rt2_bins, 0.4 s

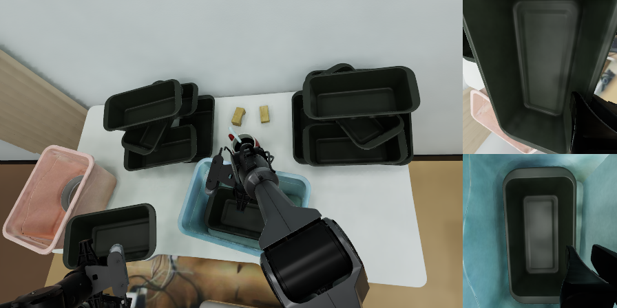R 329 -48 158, 0 26 -97, 99 -16 -4, 22. L 125 242 263, 33 20 -92, -91 -17 -37, 7. Camera 145 -218 880, 35 27 -90, 7 -96 -26

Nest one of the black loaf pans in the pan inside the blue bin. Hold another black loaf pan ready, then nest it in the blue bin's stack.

0 132 120 160 128 128 128 159 139 98 127 128 128 120 255
